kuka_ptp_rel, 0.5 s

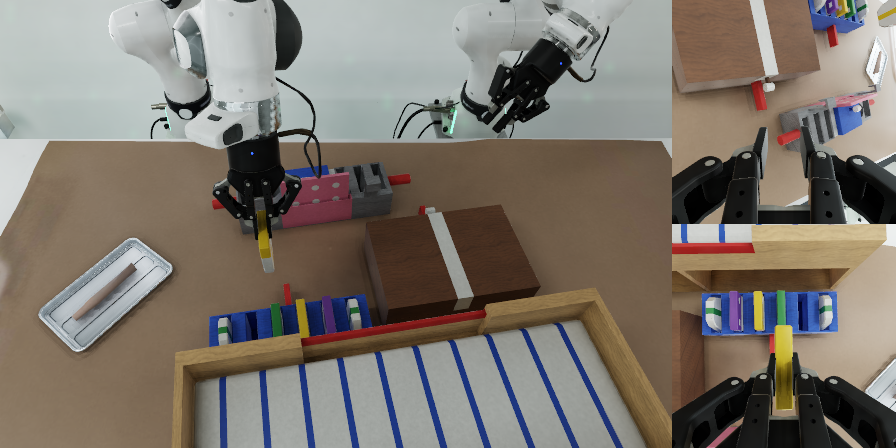R joints 21 5 5 -106 -12 132 27, 617 -124 262, 37 2 -93, 13 -99 3, 17. L joints -2 -57 1 -165 -46 125 21, 354 300 255, 37 -59 -72, -8 -79 60, 30. Camera 1060 -13 860, -60 1 -80, 1 100 0

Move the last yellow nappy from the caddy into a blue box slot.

R: PTP_REL {A1 -4.16, A2 8.13, A3 0.04, A4 4.16, A5 0.55, A6 4.60, A7 -4.04}
R: GRIP(0.1)
L: GRIP(30.4)
